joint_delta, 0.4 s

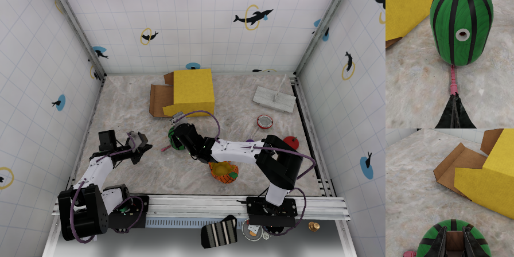R joints 64 100 60 10 26 14, 296 88 158, 76 47 -45, 53 -85 1, 15. L joints 11 61 21 -19 54 52, 230 213 100, 47 -73 -50, -84 -54 0, 0. Camera -165 -14 946, 50 4 -87, 2 -100 -3

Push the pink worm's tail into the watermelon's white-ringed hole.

R500500500500500500485 L473502508509490476500
